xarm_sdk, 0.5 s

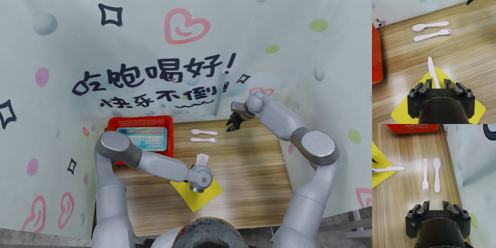R 619 -145 109, 6 31 -95, 100 -4 5, 34. L 407 -13 55, 42 -5 -91, -19 -98 -4, 32. Camera 29 36 1257, 46 3 -89, 6 -100 0
right.set_servo_cartesian([618.8, -144.8, 108.7, 176.9, -18.3, 88.9])
right.set_gripper_position(280)
left.set_servo_cartesian([407.4, -13.5, 55.1, -177.8, -24.7, -12.1])
left.set_gripper_position(265)

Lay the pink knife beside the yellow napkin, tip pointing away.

right.set_servo_cartesian([618.6, -144.7, 108.5, 176.9, -18.3, 88.9])
right.set_gripper_position(287)
left.set_servo_cartesian([375.3, -13.3, 53.9, -179.1, -24.9, -1.4])
left.set_gripper_position(271)
